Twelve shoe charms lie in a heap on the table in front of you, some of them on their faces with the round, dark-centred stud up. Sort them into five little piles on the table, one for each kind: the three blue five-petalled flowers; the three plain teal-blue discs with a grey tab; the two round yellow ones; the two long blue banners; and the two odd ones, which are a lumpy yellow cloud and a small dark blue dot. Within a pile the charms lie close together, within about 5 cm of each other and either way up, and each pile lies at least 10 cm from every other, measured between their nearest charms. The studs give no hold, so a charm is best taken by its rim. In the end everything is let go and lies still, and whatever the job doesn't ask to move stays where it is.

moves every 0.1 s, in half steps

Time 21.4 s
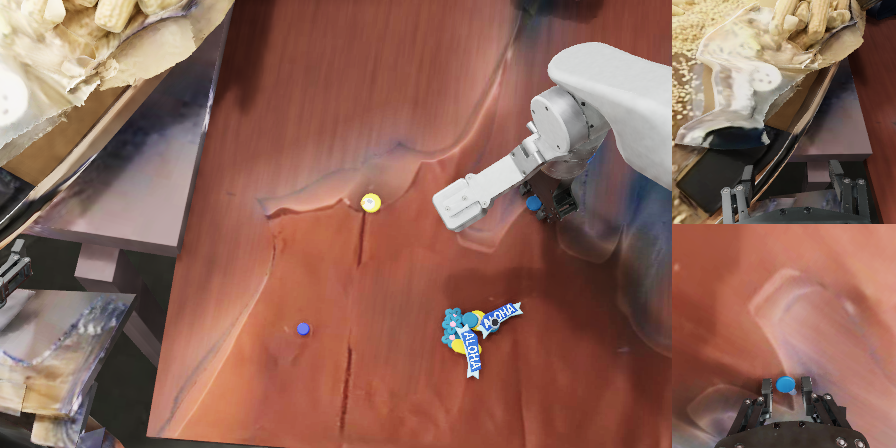C572 R558788350500600500448501586027e599673298 L417740321507557582600501491071e445734203

R500474500
R494458477500498500500
R487448455502496500500
R476460418500492500500
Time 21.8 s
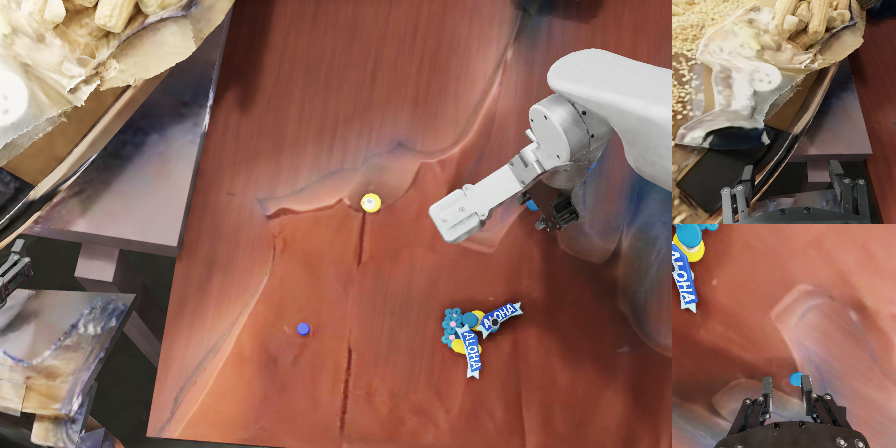C572 R556781343501600500447501585027e604669296 L417740321507557582600501491071e445734203

R470474395500492502500
R468494387500490502500
R470504393500492500500
R474514414500494500500e517518487
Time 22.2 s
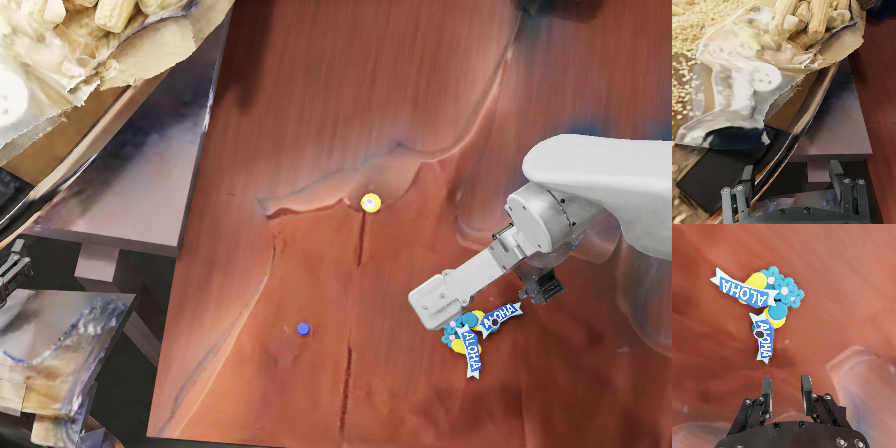C572 R550780322501600500442500582027e610667293 L417740321507557582600501491071e445734203

R481518432500494502500e511524491
R491514463
R497504488
hold
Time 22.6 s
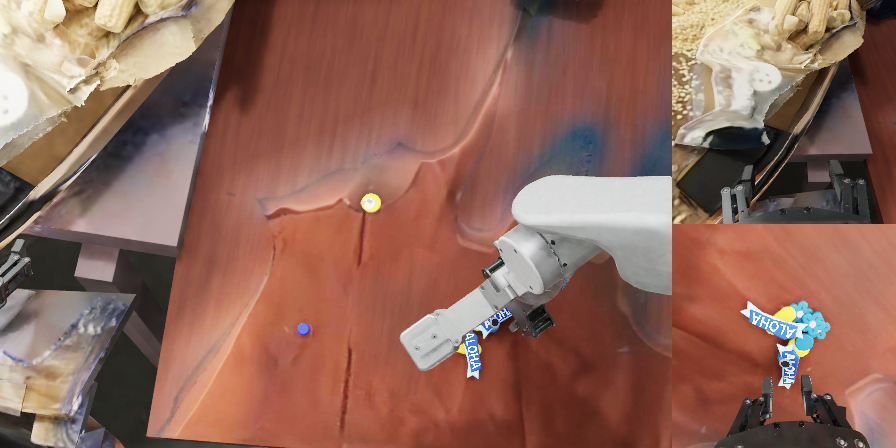C572 R548782316500600500441500581027e611669292 L417740321507557582600501491071e445734203

hold
R504508504
R506518506
R504524502
R500524498
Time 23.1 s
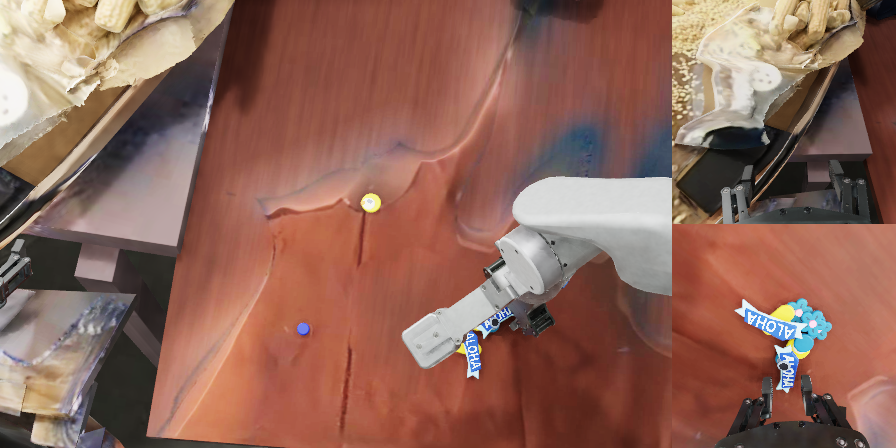C572 R549785316500600500441500581027e610671292 L417740321507557582600501491071e445734203

R500518498
R500512500
R500508500
R500508500
